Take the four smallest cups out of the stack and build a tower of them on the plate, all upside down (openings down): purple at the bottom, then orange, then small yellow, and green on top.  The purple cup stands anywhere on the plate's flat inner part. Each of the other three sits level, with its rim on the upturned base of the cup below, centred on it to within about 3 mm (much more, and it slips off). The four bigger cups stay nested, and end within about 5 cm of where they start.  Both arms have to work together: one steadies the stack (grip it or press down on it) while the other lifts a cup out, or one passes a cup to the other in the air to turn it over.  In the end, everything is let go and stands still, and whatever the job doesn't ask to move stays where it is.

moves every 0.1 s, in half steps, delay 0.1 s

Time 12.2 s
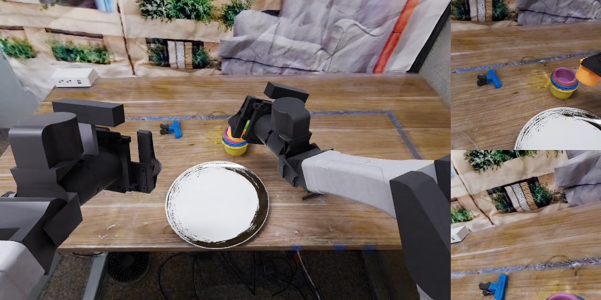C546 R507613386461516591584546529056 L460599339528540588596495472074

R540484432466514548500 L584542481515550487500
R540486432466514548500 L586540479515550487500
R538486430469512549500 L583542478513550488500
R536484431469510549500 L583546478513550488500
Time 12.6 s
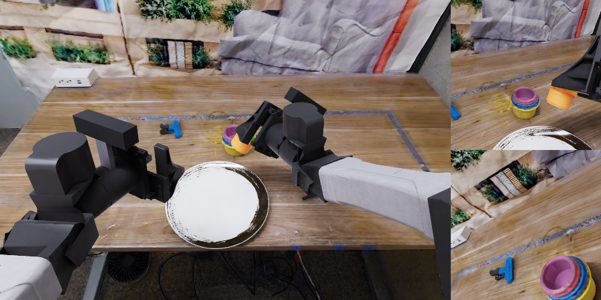C546 R511614377462525589574566513056 L472599340549522584587495450074

R533488430467510549500 L584554480511548488500
R533490428467510549500 L582564476505548490500
R530492426467508549500 L582564476503548489500
R530494424466508548500 L576560475505548488500
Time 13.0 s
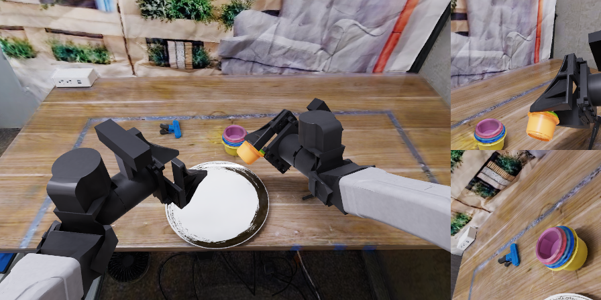C546 R515615368461532586559581497056 L484599341568504573573503431074

R530494424466508548500 L574562474503546489500
R527494429467508545500 L565566473496540493500
R524494434469508543500 L555564475492536494500
R514492450477506534500 L540560486486522496500
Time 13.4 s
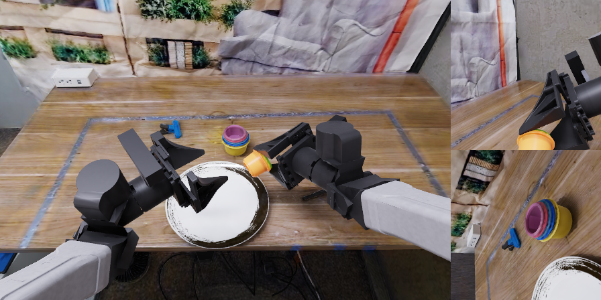C546 R518616358457538582541589480056 L495601340582491557558509419074

R504490463483504528500 L527562494481512499500
R503492474491504519500 L519552494481506499500
R501492483495502512500 L513540500485502500500
R500492487498502509500 L510536505485500500500
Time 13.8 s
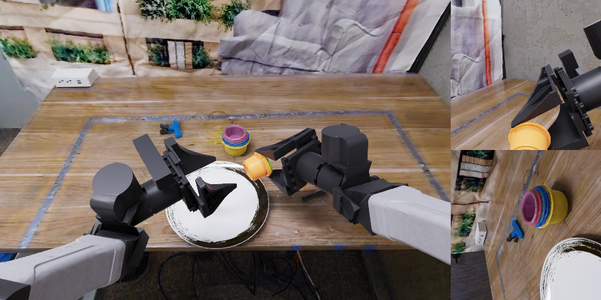C546 R518616356454539579530591472056 L499607340585492552553506415074

R500490492500502506500 L509538508485498500500
R496490495 L506534513485496500500
R496492495501500504500 L504526513487496500500
R493492498 L504524513489494499500
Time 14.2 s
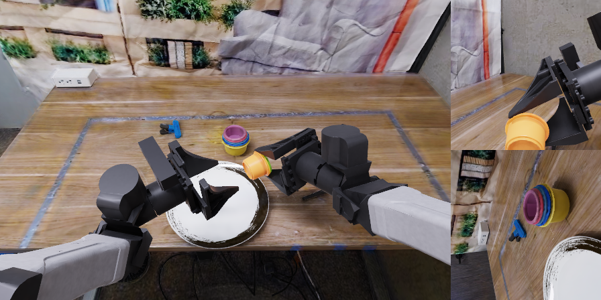C546 R517615356453539580529592472056 L500610341585495553553503415074

R490490503503500503500 L506522515489494499500
R491492505 L506520515489496499500
R495490504 L504516513491496498500
R499486504 L503512510493498498500
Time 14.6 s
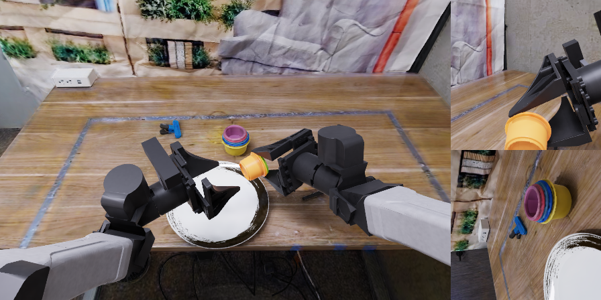C546 R516616356452538579529592473056 L500612342584496554554502416074

R501484504503504503500 L502514508493498498500
R501484504 L504512505494498500500
R501484504 L504510505494498500500
R503486503 L504510505494498500500
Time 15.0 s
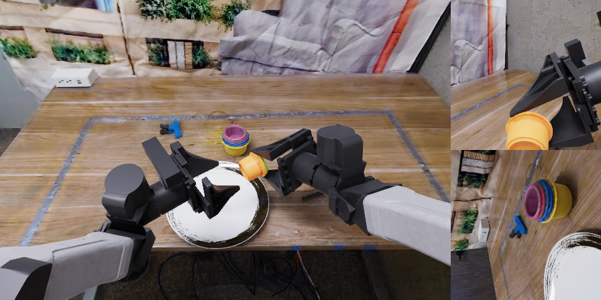C546 R515616356452538579529592473056 L500612343584496555555501416074

R503486503 L502510506494498500500
R503486503 L502508506
R503486503 L504508505
R503486503 L504508505
R503486503 L504508505
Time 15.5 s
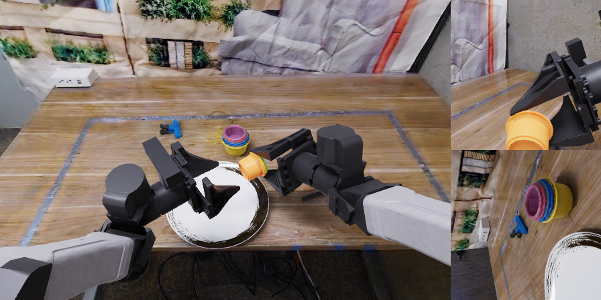C546 R515615356452538579528592473056 L500612343583497555555500416074

R503486503 L503508503
R502488501 L503508503
R502488501 L503508503
R502488501 L503508503
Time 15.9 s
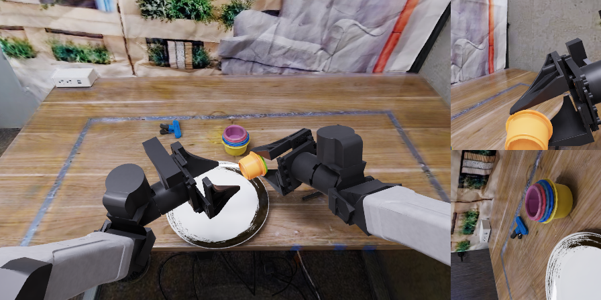C546 R515615356452538579528592473056 L500612343583497555555500417074

R502488501 L503508503
R502488501 L501506504
R502488501 L501506504
R502488501 L501506504
R502490499 L501506502
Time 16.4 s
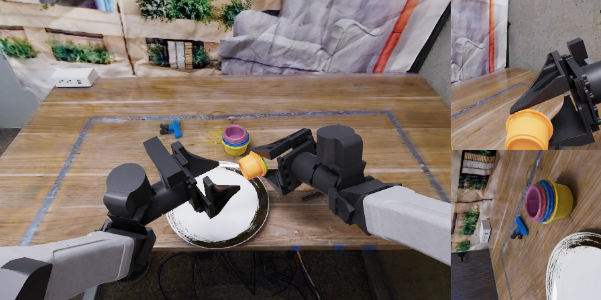C546 R515615356452538579527592473056 L500613343583497555555500417074

R502490499 L501506502
R502492499 L501506502
R502492499 L501506502
R501492498 L501506502
R502492499 L501504502
R502490499 L501504502
R502492499 L500504500
R502492499 L500504500
R502492499 L500504500
R502492499 L500504500
R482496489502494499500 L504508499
R467498480500490500500 L506508498498502501500
R457502475500488500500 L506510498
R470500482500492500500 L504506499
R477502486500494500500 L502504499
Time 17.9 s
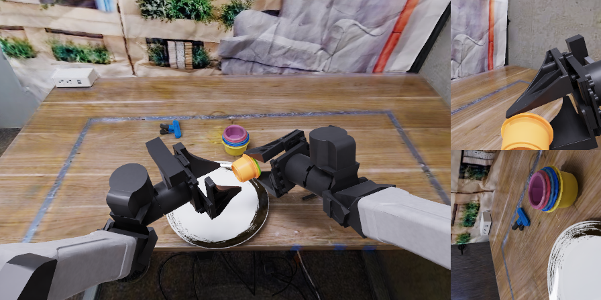C546 R510615354449537577529592474056 L501614343583498555555498417074

R481502487500494500500
R479502485500494500500
R481504487498494501500
R483504486
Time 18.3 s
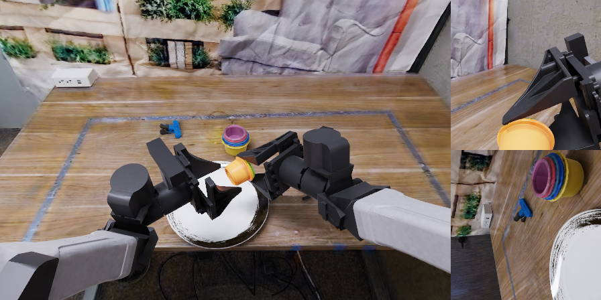C546 R507615352446537576529592475056 L501614343583498555555498417074

R484504488498494499500
R483504486499494498500
R486502487
R491504490
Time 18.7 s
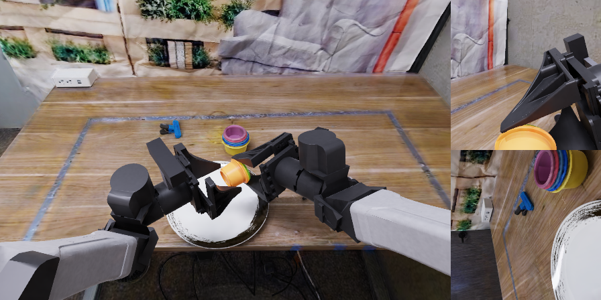C546 R505614350445537575530592476056 L501614343583498555555498417074

R496504495
R499504498
R499504498
R499504498
R499504498
R499504498
R499504498
R499504498
R499504498
R499504498
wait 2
L500500500498500501460
